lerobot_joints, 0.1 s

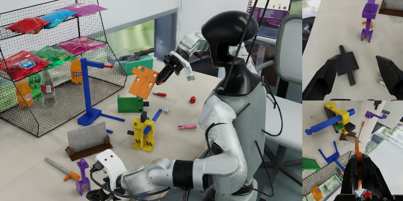R joints -77 -76 43 -14 -5 -40 46, 269 -36 223, 31 71 -63, -17 69 70, 8. L joints 53 62 48 -16 -60 21 -21, 198 361 93, 79 -1 -61, -9 -99 -10, 63. Camera -261 819 710, 48 -73 -49, -84 -55 0
{"right_j1.pos": -76.5, "right_j2.pos": -76.3, "right_j3.pos": 43.4, "right_j4.pos": -13.8, "right_j5.pos": -5.5, "right_j6.pos": -40.5, "right_j7.pos": 46.0, "right_grip.pos": 10, "left_j1.pos": 53.2, "left_j2.pos": 62.0, "left_j3.pos": 47.7, "left_j4.pos": -16.4, "left_j5.pos": -60.3, "left_j6.pos": 20.9, "left_j7.pos": -21.3, "left_grip.pos": 77}

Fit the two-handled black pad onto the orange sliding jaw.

{"right_j1.pos": -77.8, "right_j2.pos": -76.1, "right_j3.pos": 42.5, "right_j4.pos": -14.8, "right_j5.pos": -11.9, "right_j6.pos": -44.2, "right_j7.pos": 45.5, "right_grip.pos": 0, "left_j1.pos": 57.8, "left_j2.pos": 56.4, "left_j3.pos": 49.5, "left_j4.pos": -19.9, "left_j5.pos": -63.5, "left_j6.pos": 24.3, "left_j7.pos": -18.1, "left_grip.pos": 76}
